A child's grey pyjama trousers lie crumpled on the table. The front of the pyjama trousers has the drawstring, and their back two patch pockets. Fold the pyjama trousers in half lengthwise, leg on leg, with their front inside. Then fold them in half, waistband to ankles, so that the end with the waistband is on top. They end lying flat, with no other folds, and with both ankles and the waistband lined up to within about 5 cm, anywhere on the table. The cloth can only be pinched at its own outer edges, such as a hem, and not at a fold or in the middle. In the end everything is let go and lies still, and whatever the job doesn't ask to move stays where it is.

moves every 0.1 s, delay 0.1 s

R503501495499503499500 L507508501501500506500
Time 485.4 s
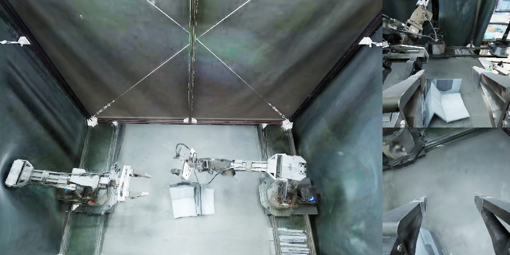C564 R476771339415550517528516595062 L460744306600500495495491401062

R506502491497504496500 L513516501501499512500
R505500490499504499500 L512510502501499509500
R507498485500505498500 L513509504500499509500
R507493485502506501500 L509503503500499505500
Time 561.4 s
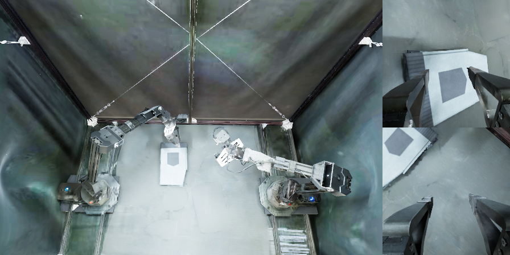C564 R535765354460583539572503569046 L488790372549570448494443418052

L503499499
L502478499
L501458499
L490450490506495502500
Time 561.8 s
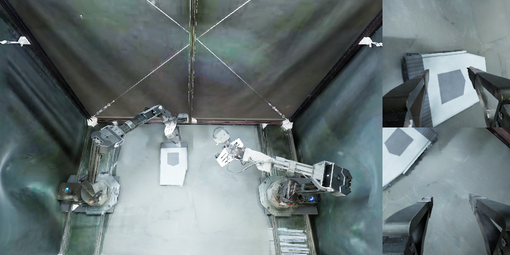C564 R535765354460583539572503569046 L489788372549569446494441419052

L479451480512490504500
L473461473514489504500
L471473472513489504500
L474482476510491503500
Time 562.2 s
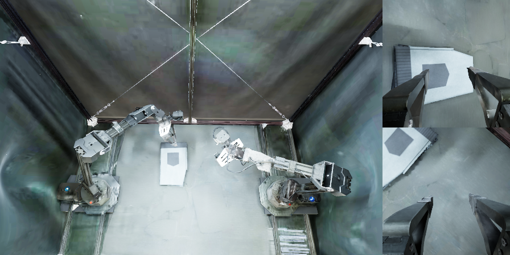C564 R535765354460583539572503569046 L483773366551576460505451413052

L472487478510490503500
L468490478511490502500
L469490479511491502500
L468495479510490501500
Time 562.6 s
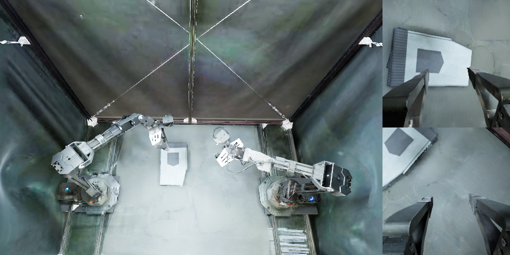C564 R535765354460583539572502569046 L473767359553582476517463409052

L467499479510490500500
L469500480510491500500
L478503487507494500500
L482506490505496500500
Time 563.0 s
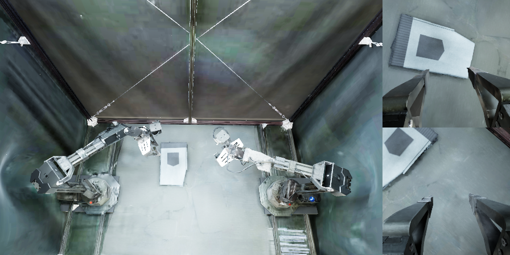C564 R535765354460583539572502569046 L463764352556583492526474407052

L483508491504495500500
L483509491504495501500
L486507493504496500500
L489507494503497500500
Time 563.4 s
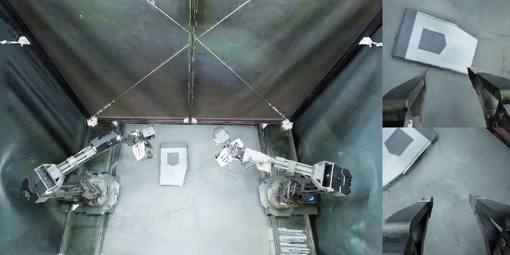C564 R535765354460583539572502570046 L458765349557582500531479407052

L490508496502497501500
L491508495502498501500
L491508496502498501500
L491507496502498501500
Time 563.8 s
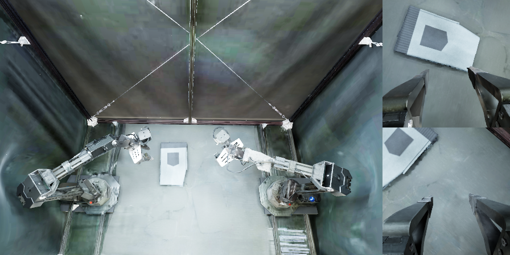C564 R535765354460583539572502570046 L455765348558581505533482407052

L493507497
L496508498
L498508499
L499507500
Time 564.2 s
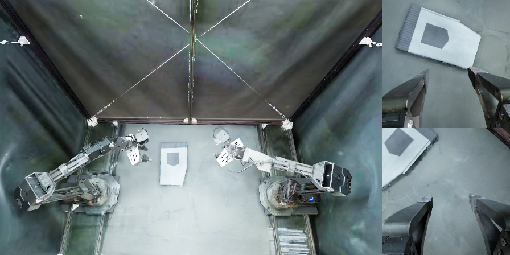C564 R535765354460583539572502570046 L453765347558581507534483407052

L499508499
L499507499
L500507500
L499505500
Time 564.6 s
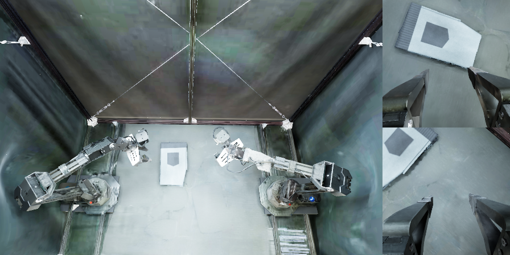C564 R535765354460583539572502570046 L453766346558581507534484407052

L500503500
hold
hold
hold
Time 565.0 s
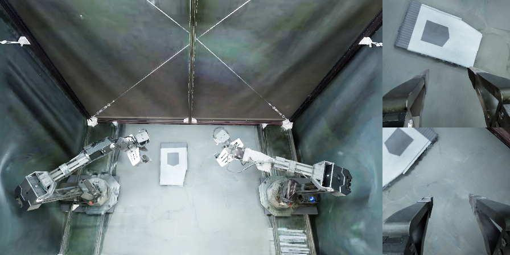C564 R535765354460583539572502570046 L452767347557582507534483408052

hold
hold
hold
hold
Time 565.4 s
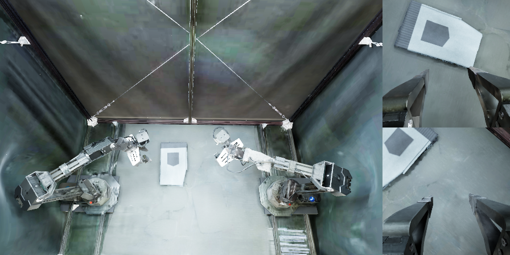C564 R535765354460583539572502570046 L452767347557582507534483408052

hold
hold
hold
hold
